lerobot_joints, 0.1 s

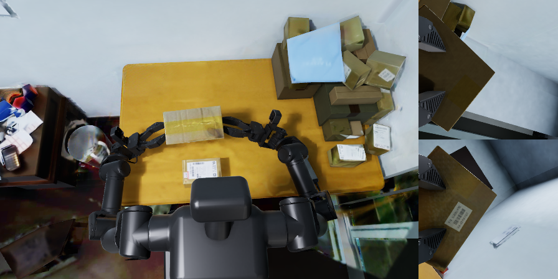R joints -3 -32 9 -100 -65 27 62, 424 -59 220, 16 94 29, 83 3 -56, 60. L joints -1 34 -2 -89 63 11 -78, 409 186 218, 22 -89 40, -93 -7 37, 60. Camera -11 29 1258, 34 -2 -94, -5 -100 1
{"right_j1.pos": -3.1, "right_j2.pos": -31.8, "right_j3.pos": 8.9, "right_j4.pos": -99.8, "right_j5.pos": -65.4, "right_j6.pos": 27.3, "right_j7.pos": 62.1, "right_grip.pos": 56, "left_j1.pos": -0.8, "left_j2.pos": 34.1, "left_j3.pos": -2.1, "left_j4.pos": -88.6, "left_j5.pos": 62.7, "left_j6.pos": 11.0, "left_j7.pos": -78.5, "left_grip.pos": 56}

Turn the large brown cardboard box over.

{"right_j1.pos": -14.8, "right_j2.pos": -34.0, "right_j3.pos": 14.2, "right_j4.pos": -93.2, "right_j5.pos": -46.3, "right_j6.pos": 20.2, "right_j7.pos": 75.2, "right_grip.pos": 56, "left_j1.pos": -12.3, "left_j2.pos": 33.7, "left_j3.pos": -6.1, "left_j4.pos": -80.7, "left_j5.pos": 45.5, "left_j6.pos": 0.1, "left_j7.pos": -86.7, "left_grip.pos": 56}
